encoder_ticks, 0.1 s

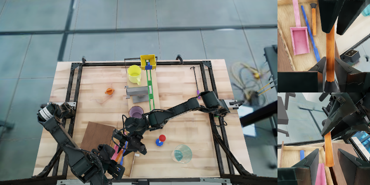R joints 16 127 96 1 -30 -45, -241 103 174, -68 60 -43, 41 79 46, 29. L joints -51 115 103 -67 -21 -110, -288 135 167, 11 -40 -91, -47 -83 31, 12. Camera -304 5 1036, 40 1 -92, -1 -100 -2
2235,3494,3135,2062,1707,1535,29,1472,3362,3225,1281,1809,793,12

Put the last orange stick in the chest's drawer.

2204,3409,3041,2065,1681,1515,29,1472,3362,3225,1281,1809,793,0
